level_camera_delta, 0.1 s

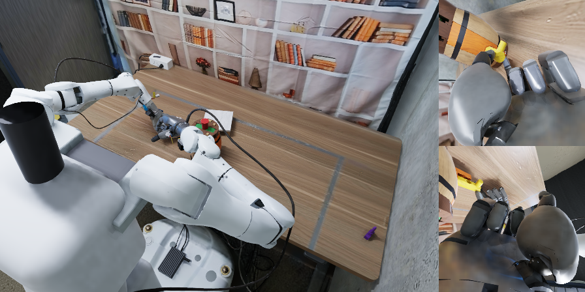R -243 795 795, -58 81 5, -13 -3 -99, 47, tips -66 -135 233, -63 -195 232, -28 -136 138, -7 -141 132, 7 -152 120. L -167 899 895, 57 1 -82, -1 100 0, 19, tips -62 152 219, -63 183 219, -32 148 125, -15 158 120, 5 162 111. Camera 965, 0 73 68, 100 0 0

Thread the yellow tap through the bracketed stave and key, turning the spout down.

R500500500500500500503t500500500i500501500m500500500 L500500499500500500481t500500500i500500500m500500500l500500500
